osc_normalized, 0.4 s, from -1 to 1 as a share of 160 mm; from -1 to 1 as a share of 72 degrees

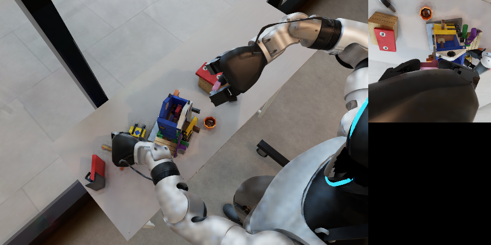R 285 -85 241, 38 11 -92, -25 97 1, 28, tips -20 70 129, -22 104 124, -51 43 53. L 416 108 46, 37 -51 -78, 87 48 10, 23, tips 19 67 125, 15 92 124, 47 33 51. Camera 134 191 719, 28 -30 -91, -73 -68 0

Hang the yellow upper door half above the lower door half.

[0.000, 0.000, 0.000, 0.000, 0.000, 0.000, 0.85, 0.000, 0.000, 0.000, 0.000, 0.000, 0.000, 0.000, 0.000, 0.000, -0.012, 0.017, 0.049, -0.002, -0.001, -0.003, 0.98, 0.000, 0.000, 0.000, 0.000, 0.000, 0.000, 0.000, 0.000, 0.000]
